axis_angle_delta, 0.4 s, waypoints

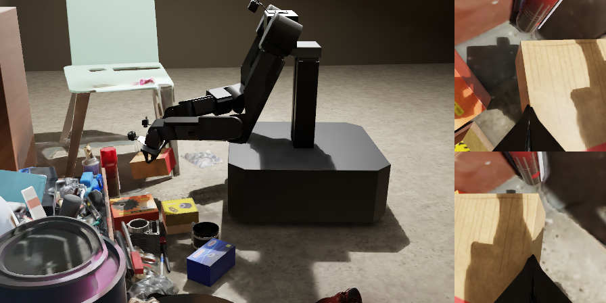R 611 -3 199, 40 24 -89, -3 -96 -27, 0. L 623 126 201, 31 -33 -89, -22 -94 27, 0. Base. Camera 257 1995 926, 3 -94 -34, -100 -3 0

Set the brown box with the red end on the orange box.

right position: 0.0 0.0 0.0; rotation: 0.12 -0.27 0.96 0.1
left position: 0.0 0.0 0.0
base: 0.5 1.0 1.6
